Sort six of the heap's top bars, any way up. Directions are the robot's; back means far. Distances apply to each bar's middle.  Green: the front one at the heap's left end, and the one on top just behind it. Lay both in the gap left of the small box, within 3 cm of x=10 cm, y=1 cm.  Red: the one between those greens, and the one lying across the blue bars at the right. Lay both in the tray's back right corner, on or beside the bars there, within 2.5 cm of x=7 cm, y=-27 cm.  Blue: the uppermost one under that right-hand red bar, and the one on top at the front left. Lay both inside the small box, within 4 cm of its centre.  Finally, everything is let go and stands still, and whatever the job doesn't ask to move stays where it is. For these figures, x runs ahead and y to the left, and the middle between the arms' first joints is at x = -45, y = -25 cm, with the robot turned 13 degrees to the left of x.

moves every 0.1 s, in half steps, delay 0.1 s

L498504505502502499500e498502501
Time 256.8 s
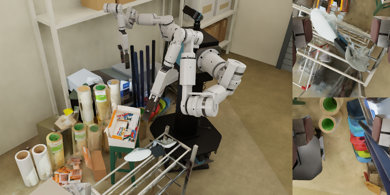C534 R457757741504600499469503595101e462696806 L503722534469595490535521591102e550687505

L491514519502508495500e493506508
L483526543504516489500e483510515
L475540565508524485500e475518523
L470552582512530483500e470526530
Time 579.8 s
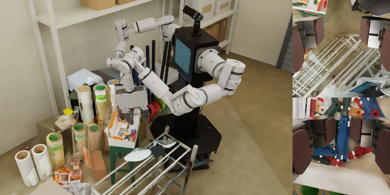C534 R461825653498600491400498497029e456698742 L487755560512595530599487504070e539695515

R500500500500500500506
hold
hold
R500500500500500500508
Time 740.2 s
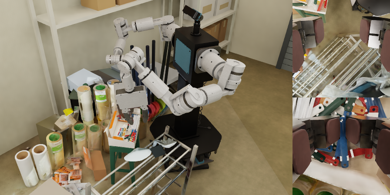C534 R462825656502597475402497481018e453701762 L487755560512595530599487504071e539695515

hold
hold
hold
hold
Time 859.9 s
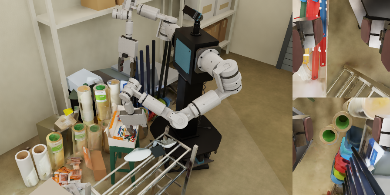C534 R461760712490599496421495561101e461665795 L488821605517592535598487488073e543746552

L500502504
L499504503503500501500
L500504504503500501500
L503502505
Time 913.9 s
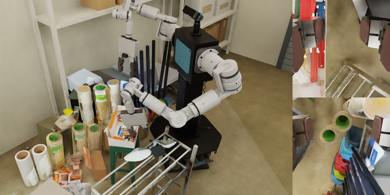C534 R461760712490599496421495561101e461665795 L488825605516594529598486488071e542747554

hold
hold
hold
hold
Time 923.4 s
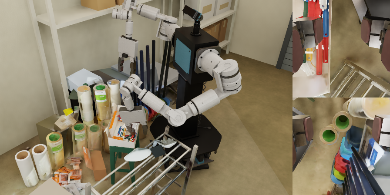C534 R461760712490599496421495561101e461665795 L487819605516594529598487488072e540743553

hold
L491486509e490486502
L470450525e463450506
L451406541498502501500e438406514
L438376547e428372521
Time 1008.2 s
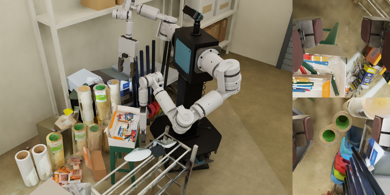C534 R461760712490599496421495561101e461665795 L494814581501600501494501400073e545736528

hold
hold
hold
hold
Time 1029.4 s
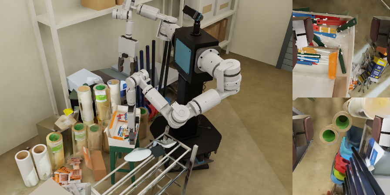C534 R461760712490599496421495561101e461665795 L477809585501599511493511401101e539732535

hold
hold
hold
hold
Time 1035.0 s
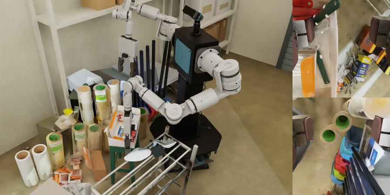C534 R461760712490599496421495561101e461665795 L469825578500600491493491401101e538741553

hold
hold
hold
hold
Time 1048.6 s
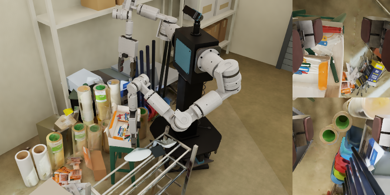C534 R461760712490599496421495561101e461665795 L480815580502599512493512401071e544741537

hold
hold
hold
hold
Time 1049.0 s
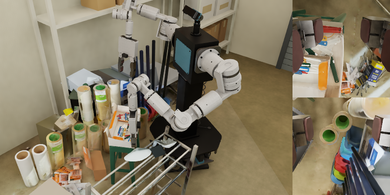C534 R461760712490599496421495561101e461665795 L480815580502599512493512401070e544741537

L500500500500500500505
hold
hold
hold
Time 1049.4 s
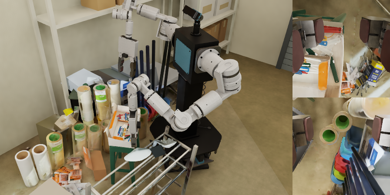C534 R461760712490599496421495561101e461665795 L480815580502599512493512401070e544741537

hold
hold
hold
hold
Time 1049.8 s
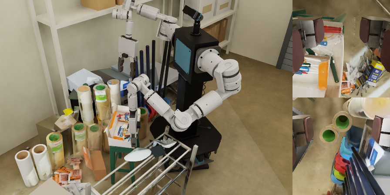C534 R461760712490599496421495561101e461665795 L480815580502599512493512401071e544741537

hold
hold
hold
hold
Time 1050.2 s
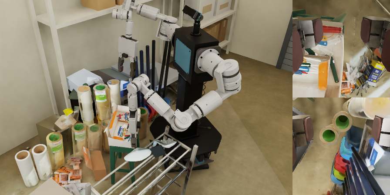C534 R461760712490599496421495561101e461665795 L480815580502599512493512401072e544741537

hold
hold
L500502500500500500460
L500504500500500500460
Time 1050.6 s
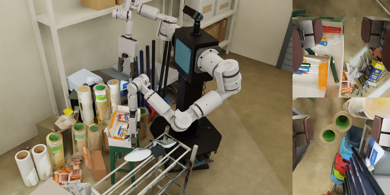C534 R461760712490599496421495561101e461665795 L480815580502599512493512401048e544741537

L500502500500500500489
L501502502500500500482
L500500500500500500506
hold
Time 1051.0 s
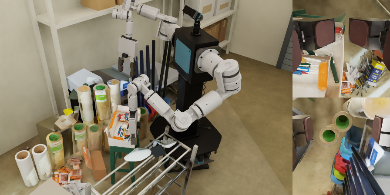C534 R461760712490599496421495561101e461665795 L480816580502599512493512401011e544741537

hold
hold
hold
hold
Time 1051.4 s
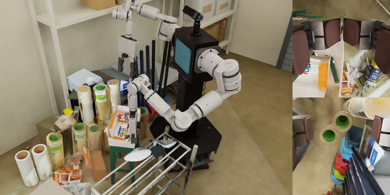C534 R461760712490599496421495561101e461665795 L480816580502599512493512401013e544741537

hold
hold
L499496503
L499490503
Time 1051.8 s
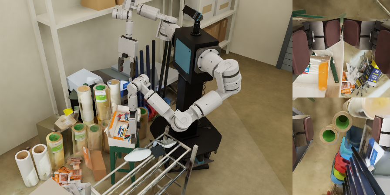C534 R461760712490599496421495561101e461665795 L480816580502599512493512401013e544741537

L499494503
hold
hold
hold
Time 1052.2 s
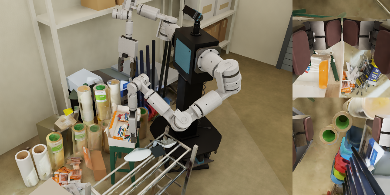C534 R461760712490599496421495561101e461665795 L479815581501599511493512401013e544741538

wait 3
L500494500
L500488500
L497476504
L496466506
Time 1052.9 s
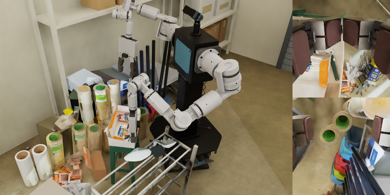C534 R461760712490599496421495561101e461665795 L479813581501599511493511401013e543740538

L495478504
L498494501
hold
hold
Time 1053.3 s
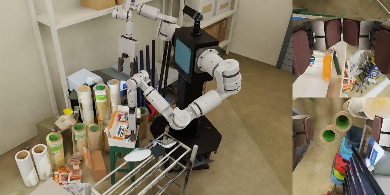C534 R461760712490599496421495561101e461665795 L478809581501599511493512401013e541737539

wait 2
L495484509504488489500
L492470515509476481500
L483468517512470483500
L484476514512466488500
L485482509513466490500
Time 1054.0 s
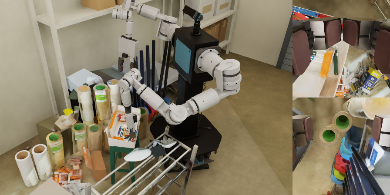C534 R461760712490599496421495561101e461665795 L477805584509598519513518402013e536732542

L484484508514466491500
L486486507514466493500
L486486509514466493500
L483486506514464496500
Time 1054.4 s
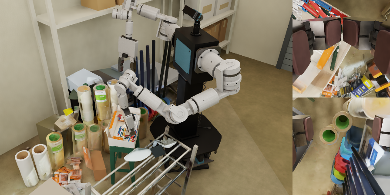C534 R461760712490599496421495561101e461665795 L474801586509595531538525411013e536731542

L480486505513464499500
L480486505513466499500
L480488505513466500500
L480486505512464501500
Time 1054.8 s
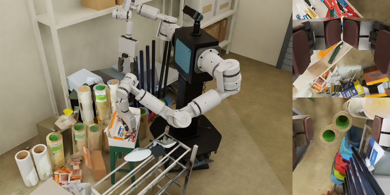C534 R461760712490599496421495561101e461665795 L470798587502591542560532427013e539735539

L481486502512464501500
L478486501511464504500
L478486501509464505500
L478484501507464506500
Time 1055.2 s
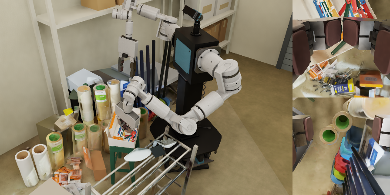C534 R461760712490599496421495561101e461665795 L465795588488587547577538449013e546742537

L478484501508464507500
L478484501506464508500
L478484501505464506500
L477480502503464507500
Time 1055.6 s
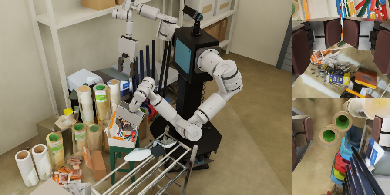C534 R461760712490599496421495561101e461665795 L460791587471584545586544474013e552750538

L478478499501464506500
L487488501500482504500
L497498504
hold
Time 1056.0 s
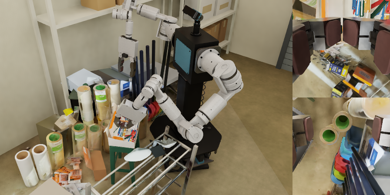C534 R461760712490599496421495561101e461665795 L456788587459583539588547491013e555754541

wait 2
L495500503e501498493
L484506508497502504500e504492476
L472520511496504506500e509486454
L468538511495506504500e513478434
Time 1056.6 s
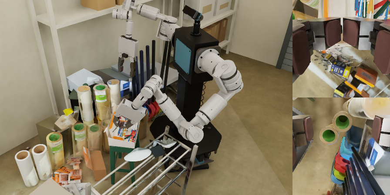C534 R461760712490599496421495561101e461665795 L453789589458582539586549490013e556753538

L473554504495504503500e517468423
L482568495497500499500e524466418
L494580483500498496500e528464423
L501578473502496495500e530466431
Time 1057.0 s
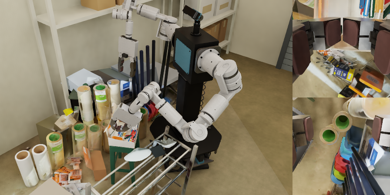C534 R461760712490599496421495561101e461665795 L448800591458582540586550487013e560748523

L506564471502494495500e526472446
L506540475502494495500e516482468
L503516488e507494488
L500504496
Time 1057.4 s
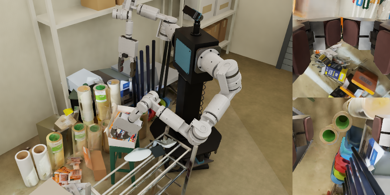C534 R461760712490599496421495561101e461665795 L449812587460583539588547491013e564743514

hold
hold
hold
L500500500500500500512
L500500500500500500512
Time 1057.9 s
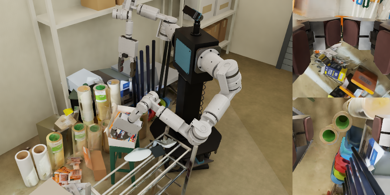C534 R461760712490599496421495561101e461665795 L449812587460583539588547491017e564743513

hold
hold
hold
hold
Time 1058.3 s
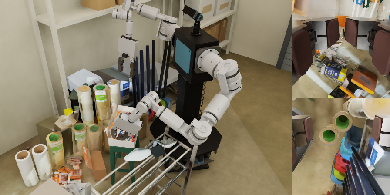C534 R461760712490599496421495561101e461665795 L449812587460583539588547491022e564743513

hold
hold
hold
hold
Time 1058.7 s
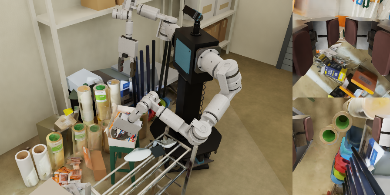C534 R461760712490599496421495561101e461665795 L449812587460583539588547491023e564743513

hold
hold
hold
hold
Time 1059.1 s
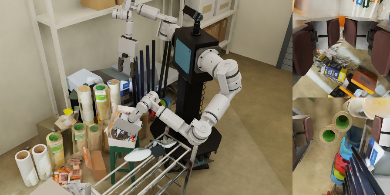C534 R461760712490599496421495561101e461665795 L449812587460583539588547491022e564743513

hold
hold
hold
hold
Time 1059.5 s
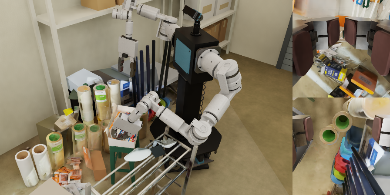C534 R461760712490599496421495561101e461665795 L449812587460583539588547491023e564743513

hold
hold
hold
hold
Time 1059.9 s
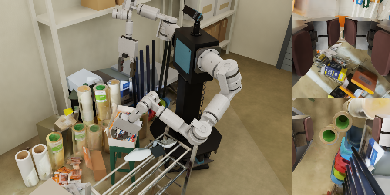C534 R461760712490599496421495561101e461665795 L449812587460583539588547491023e564743513

hold
hold
hold
hold
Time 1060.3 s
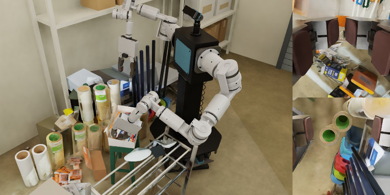C534 R461760712490599496421495561101e461665795 L449812587460583539588547491023e564743513

hold
hold
hold
hold
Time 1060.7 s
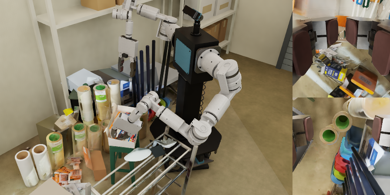C534 R461760712490599496421495561101e461665795 L449812587460583539588547491024e564743513

hold
hold
hold
hold
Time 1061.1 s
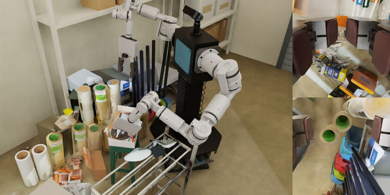C534 R461760712490599496421495561101e461665795 L449812587460583539588547491024e564743513

hold
hold
hold
hold
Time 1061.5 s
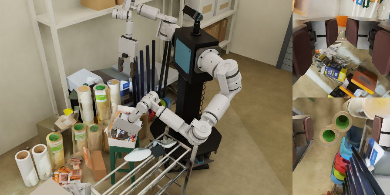C534 R461760712490599496421495561101e461665795 L449812587460583539588547491024e564743513

hold
hold
hold
hold
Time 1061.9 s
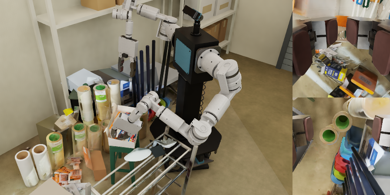C534 R461760712490599496421495561101e461665795 L449812587460583539588547491024e565743513

L512492501
L521486501
L521484501
L520488500
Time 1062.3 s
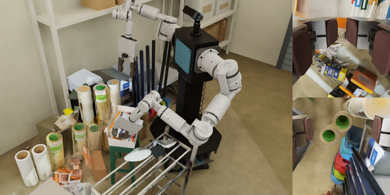C534 R461760712490599496421495561101e461665795 L451810587459582539588547492023e566743512

L522486499e513512500
L523484498e515512499
L522472499
L519458498
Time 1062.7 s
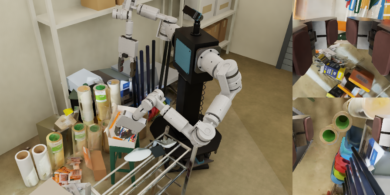C534 R461760712490599496421495561101e461665795 L456806587459582540588547492023e568744512

L517442499
L514432498
L506458499
L500486500e498504505
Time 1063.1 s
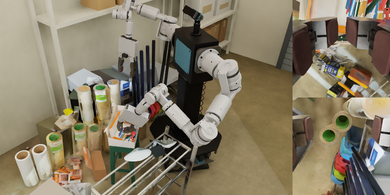C534 R461760712490599496421495561101e461665795 L459795587459582540588547492022e567740510

Le501508506
hold
hold
hold
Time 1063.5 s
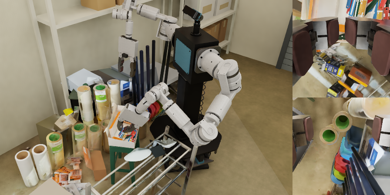C534 R461760712490599496421495561101e461665795 L460795586460583539588547492022e567741510

hold
hold
hold
hold
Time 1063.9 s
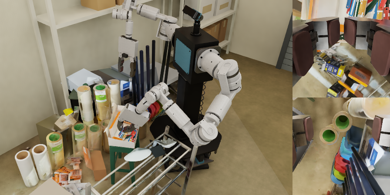C534 R461760712490599496421495561101e461665795 L460795586460583539588547492022e567740510

L511478504500500500540
L523456507500500500540
L513468505499500503540
L502490499499500503537
